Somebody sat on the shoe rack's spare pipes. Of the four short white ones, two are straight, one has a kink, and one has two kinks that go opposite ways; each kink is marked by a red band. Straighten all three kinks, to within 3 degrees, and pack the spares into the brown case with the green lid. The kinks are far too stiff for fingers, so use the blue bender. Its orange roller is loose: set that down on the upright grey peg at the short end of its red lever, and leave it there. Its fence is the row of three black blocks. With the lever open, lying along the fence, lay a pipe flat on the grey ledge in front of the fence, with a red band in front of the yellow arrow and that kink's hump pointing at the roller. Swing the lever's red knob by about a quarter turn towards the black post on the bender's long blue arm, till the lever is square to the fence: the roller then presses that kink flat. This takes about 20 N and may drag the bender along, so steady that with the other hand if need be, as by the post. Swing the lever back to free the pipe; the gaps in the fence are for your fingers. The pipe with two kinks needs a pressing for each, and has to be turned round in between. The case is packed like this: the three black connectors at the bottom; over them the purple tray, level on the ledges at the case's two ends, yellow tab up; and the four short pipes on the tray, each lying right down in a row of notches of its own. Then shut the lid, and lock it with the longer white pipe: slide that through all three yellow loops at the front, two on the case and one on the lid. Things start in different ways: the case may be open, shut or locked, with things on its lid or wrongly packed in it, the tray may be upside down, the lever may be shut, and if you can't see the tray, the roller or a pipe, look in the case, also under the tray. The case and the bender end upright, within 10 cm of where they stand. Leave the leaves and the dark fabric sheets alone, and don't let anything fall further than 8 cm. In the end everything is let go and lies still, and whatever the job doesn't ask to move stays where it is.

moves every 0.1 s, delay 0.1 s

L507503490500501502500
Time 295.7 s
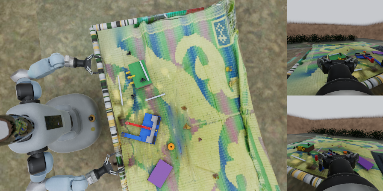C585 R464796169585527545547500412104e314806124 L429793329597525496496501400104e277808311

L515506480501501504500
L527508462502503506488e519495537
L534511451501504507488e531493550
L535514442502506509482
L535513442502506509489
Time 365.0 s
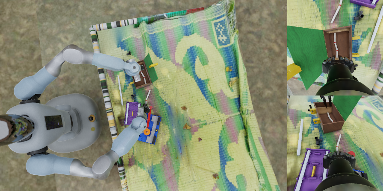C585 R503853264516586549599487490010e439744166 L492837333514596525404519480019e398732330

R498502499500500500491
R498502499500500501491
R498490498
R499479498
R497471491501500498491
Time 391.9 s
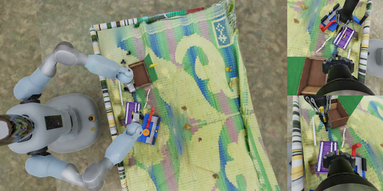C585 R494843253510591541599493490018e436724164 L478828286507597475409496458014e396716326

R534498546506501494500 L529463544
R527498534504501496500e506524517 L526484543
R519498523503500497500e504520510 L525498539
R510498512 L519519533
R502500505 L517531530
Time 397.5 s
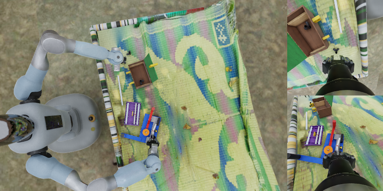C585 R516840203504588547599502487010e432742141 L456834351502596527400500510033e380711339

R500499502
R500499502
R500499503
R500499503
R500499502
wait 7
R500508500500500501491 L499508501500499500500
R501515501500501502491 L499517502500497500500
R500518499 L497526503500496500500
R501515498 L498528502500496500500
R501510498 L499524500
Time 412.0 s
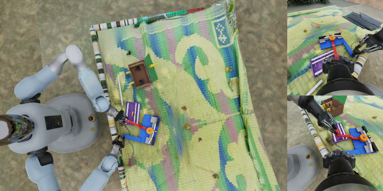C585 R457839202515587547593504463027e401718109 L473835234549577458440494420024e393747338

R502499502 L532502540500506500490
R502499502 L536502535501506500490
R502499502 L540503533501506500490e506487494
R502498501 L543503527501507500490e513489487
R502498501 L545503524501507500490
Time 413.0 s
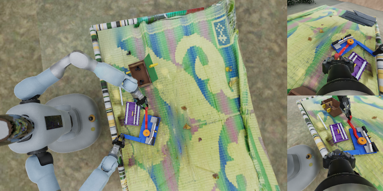C585 R457839202515587547593504463027e401718109 L511837252536577447421494439024e403745325

R501499501 L531502499500503500490
L517502501
L507501503
L501501504
L501501504
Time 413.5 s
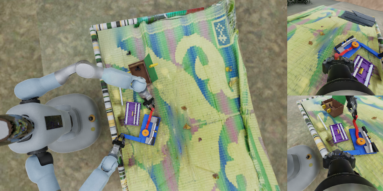C585 R457839203515587547593504463027e401718109 L518837250534577446419494441024e409749313

L501501504
L501501504
L501501504
L501501504
L501501503
R501500499500500500529 L501501503
R501500499500500500529 L501501503
R500501499500500500523 L501501503
R498501498500500500507 L501501503
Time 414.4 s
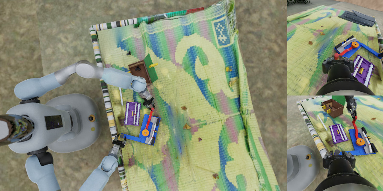C585 R458838203517586548593502463054e401718108 L518837250534577446419494441024e409749313

R498502498 L501501503
R497503498 L501501503
R497503498 L501501503
R497503498 L501501503
R496503498 L501501503
R496493495 L500501503
R495482492 L500501503
R494470490 L500501503
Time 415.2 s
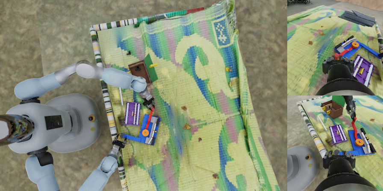C585 R458834202517586548593502463054e398717107 L518837250534577446419494441024e409749313

R493464488 L501501503
R500472492498500502500e487483500 L501500503
R507483495497500502500e503474513 L500501503
R524498496492499503495 L500501503
R537508498489498504495 L501501503
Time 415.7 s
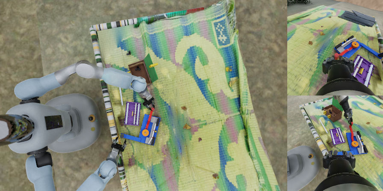C585 R461822199514589544593503464053e397710112 L518837250534577446419494441024e409749313

R550513502486497504489 L501501503
R555516502485498504492 L501501503
R560515503485498504488 L500500503
R560515502486499504492e546501578 L500501503
R562514501485499504488e541510580 L501501503
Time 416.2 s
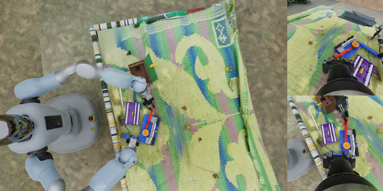C585 R487828202506597522595501469038e420705142 L518837250534577446419494441024e409749313

R561515499484499504492 L501501503
R560514498485499503489 L501501503
R557513499487499502493 L501501503
R545509498490500501493 L501501503
R533506498493500501500 L500501503
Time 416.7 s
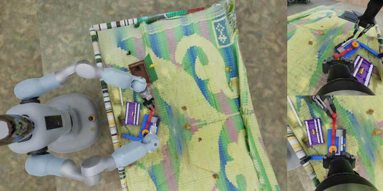C585 R513835204499600499596501473025e435718174 L518837250534577446419494441024e409749313

R518502496496501500500 L500500503
R508501497 L501501503
R501500496 L501501503
R499501497 L501501503
R499501497 L500501503
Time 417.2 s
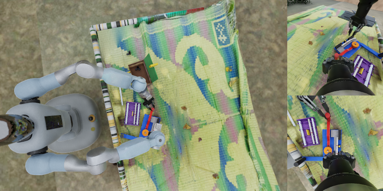C585 R517835204499600496596500473023e437726181 L518837250534577446419494441024e409749313

R499501498 L501501503
R499501498 L501500503
R499501498 L500501503
L500501503
L501501503
L501501503
L501501503
L501501503
R499508499 L500501503
R499516498 L500501503
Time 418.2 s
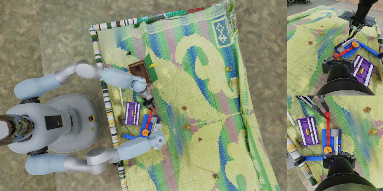C585 R517837203499600496596500472023e438728181 L518837250534577446419494441024e409749313

R499524497 L500501503
R499526498 L501500503
R500522500 L501501503
R500517501 L501501503
R501510502 L501501503
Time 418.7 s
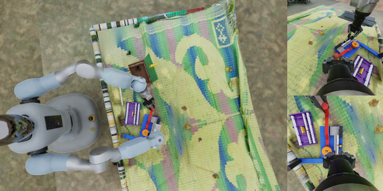C585 R517847201498600495596500472023e438732181 L518837250534577446419494441024e409749313

R501507503 L500501503
R502503503500499500477 L500501503
R501501503500499500477 L501500503
R500500502500499500486e500501496 L501501503
R500500501500499500491e500500495 L501501503
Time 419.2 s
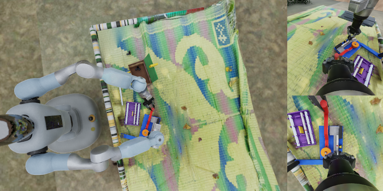C585 R517848201499600495596500473010e439735181 L518837250534577446419494441024e409749313

R499500502501500500491 L500501503
R500500502501500500491 L500501503
R500488501 L501501503
R500477502 L501501503
R501472502500491497491 L501501503
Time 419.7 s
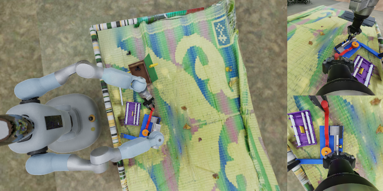C585 R517845202498600496596501473010e438731179 L518837250534577446419494441024e409749313

R501475500499482495491 L500501503
R497480500499476495491 L500501503
R497482501499474495491 L500500503
R496484501499473495491e492477478 L501501503
R497485501499473495491e493480476 L501501503
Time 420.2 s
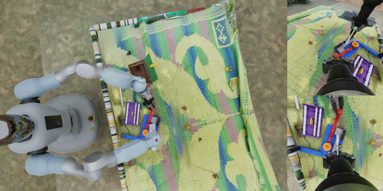C585 R518834201510599494599491514010e435718175 L518837250534577446419494441024e409749313

R496487506500473496491 L501501503
R496488506498472496491 L501501503
R497490502497472496491 L501501503
R498492500496473497491e495491487 L500501503
R497493500496473498491e496495487 L500501503
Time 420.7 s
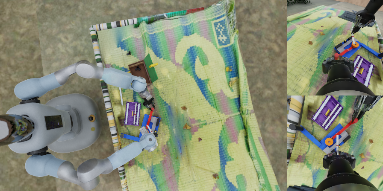C585 R517829201519598497579487560010e432710169 L518837250534577446419494441024e409749313

R497494505497473498491 L500501503
R498495505496473498491 L501501503
R497496502494473499491 L501501503
R497498502494473499491e499499493 L501501503
R498498503494473499491e499501490 L500501503
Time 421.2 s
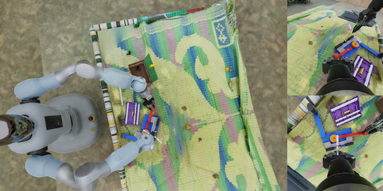C585 R517826201523597497540493592010e430708166 L518837250534577446419494441024e409749313

R497500505496473500491 L500500503
R497500506495473500491 L500500503
R497500503494474500491 L501501503
R497501502494474500491e501503494 L501501503
R497503502494473501491e502505493 L501501503
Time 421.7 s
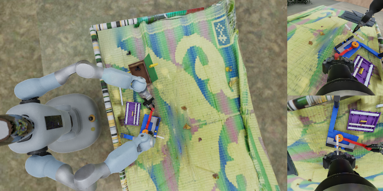C585 R516826201525597498492504600010e430707165 L518837250534577446419494441024e409749313

R496504504495473502491 L501501503
R497505504495474503491 L501501503
R498505501493474502491e498488535 L501501503
R502504495491473501491e500498517 L501501503
R500507497494474503491 L501500503
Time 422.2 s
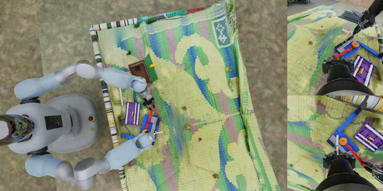C585 R515829202522598499445513583010e430706172 L518837250534577446419494441024e409749313

R498510501495474504491 L500500503
R498511501495474504491 L500501503
R498514501495474505491e505511521 L501501503
R499516501495474506491e506515522 L501501503
R500516499495475506491 L501501503
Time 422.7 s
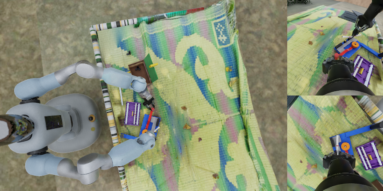C585 R513836202514599499412513545010e432711177 L518837250534577446419494441024e409749313

R501515499495476506491 L501501503
R501512499496482504491 L501500503
R501508500498488503491e505514498 L500501503
R500503499499494502491e503508493 L500501503
R500501504 L501501503
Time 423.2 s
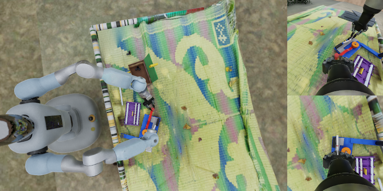C585 R514841201507600496402508518010e435718182 L518837250534577446419494441024e409749313

R500499504 L501501503
R499500502 L501501503
R499500502 L500501503
R499500502 L500501503
R499500502 L501501503
R499500502 L501501503
R499499502 L501501503
R499500502 L500500503
L500501503
L501501503
L501501503
L501501503
L501500503
L500501503
L501501503
L501501503
R500506501 L501501503
R501513502 L500500503
